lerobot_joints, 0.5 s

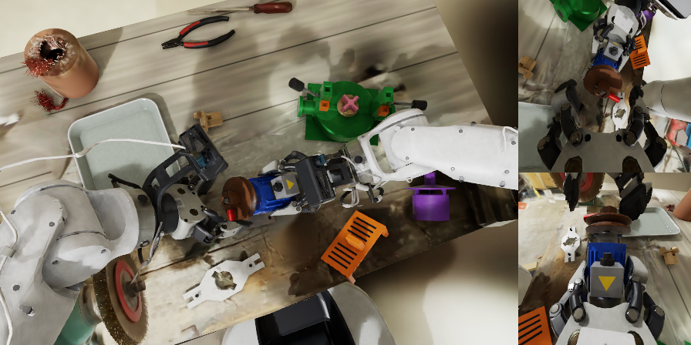R joints 18 -54 -37 -92 -16 -31 -18, 424 37 81, 1 95 -30, 100 0 4, 65. L joints -33 -39 37 -96 -23 -41 -33, 424 104 133, -1 -76 -65, -91 -26 32, 87. Camera 344 107 703, 19 -11 -98, -31 -95 4
{"right_j1.pos": 17.6, "right_j2.pos": -54.2, "right_j3.pos": -36.6, "right_j4.pos": -91.6, "right_j5.pos": -16.3, "right_j6.pos": -31.2, "right_j7.pos": -17.9, "right_grip.pos": 54, "left_j1.pos": -33.5, "left_j2.pos": -38.7, "left_j3.pos": 36.5, "left_j4.pos": -95.8, "left_j5.pos": -23.1, "left_j6.pos": -40.8, "left_j7.pos": -32.9, "left_grip.pos": 72}

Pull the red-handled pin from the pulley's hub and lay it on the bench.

{"right_j1.pos": 17.6, "right_j2.pos": -54.2, "right_j3.pos": -36.6, "right_j4.pos": -91.6, "right_j5.pos": -16.3, "right_j6.pos": -31.1, "right_j7.pos": -17.9, "right_grip.pos": 20, "left_j1.pos": -37.5, "left_j2.pos": -41.1, "left_j3.pos": 33.3, "left_j4.pos": -90.8, "left_j5.pos": -40.8, "left_j6.pos": -34.5, "left_j7.pos": -47.0, "left_grip.pos": 73}
